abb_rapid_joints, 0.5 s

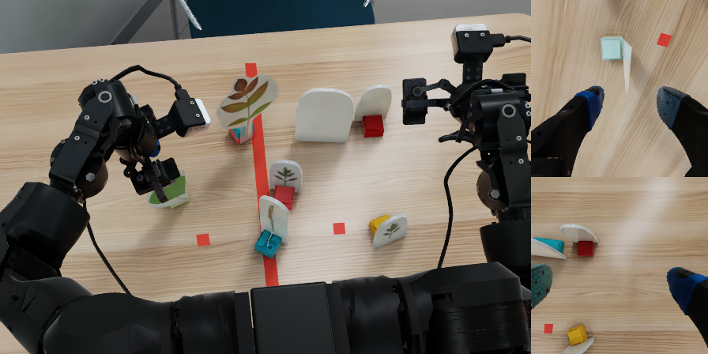R joints 18 35 -1 90 35 -3 -63, 393 -282 222, 67 -2 -74, -4 -100 -1, 92. L joints -48 -34 51 74 -50 -44 76, 347 134 163, 11 -19 -98, -95 -31 -5, 45. Camera -154 39 1120, 44 -5 -90, -11 -99 0
T_ROB_R: MoveAbsJ [18.0,34.6,-0.8,89.7,35.1,-2.6,-62.9], vmax, fine, tool0;
T_ROB_R: g_MoveTo 91.9;
T_ROB_L: MoveAbsJ [-48.3,-34.3,51.2,74.3,-49.6,-44.1,75.6], vmax, fine, tool0;
T_ROB_L: g_MoveTo 45.2;

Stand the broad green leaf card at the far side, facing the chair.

T_ROB_R: g_MoveTo 92.4;
T_ROB_L: MoveAbsJ [-46.6,-32.3,52.4,70.6,-44.1,-42.5,70.5], vmax, fine, tool0;
T_ROB_L: g_MoveTo 43.9;
